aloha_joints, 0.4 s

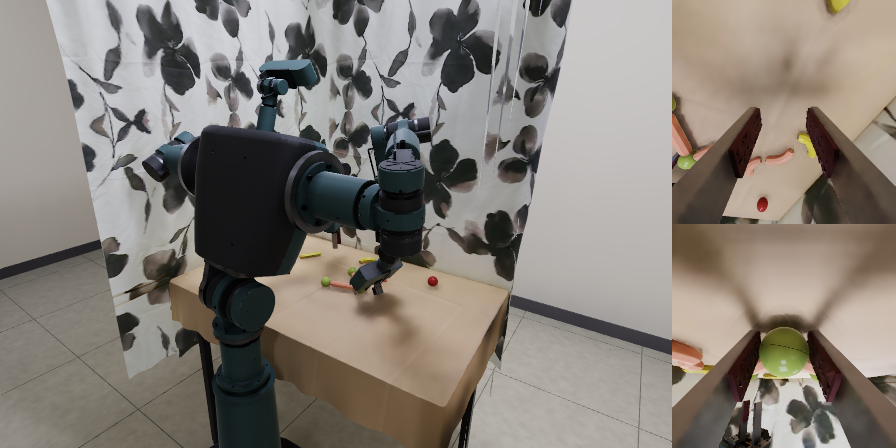R joints 22 120 81 93 122 46 12, 348 -51 19, 12 60 -79, -98 19 -1, 33. L joints -135 -132 104 -81 29 117 -134, 463 149 87, 3 -6 -100, 92 40 0, 33. Camera -573 -728 656, 72 61 -34, 65 -76 0
[-2.357, -2.300, 1.821, -1.420, 0.499, 2.033, -2.336, 0.39, 0.391, 2.099, 1.418, 1.620, 2.124, 0.806, 0.209, 0.39]

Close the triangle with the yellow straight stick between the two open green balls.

[-2.353, -2.271, 1.532, -1.551, 0.700, 2.007, -2.598, 0.40, 0.391, 2.099, 1.418, 1.620, 2.124, 0.806, 0.209, 0.24]
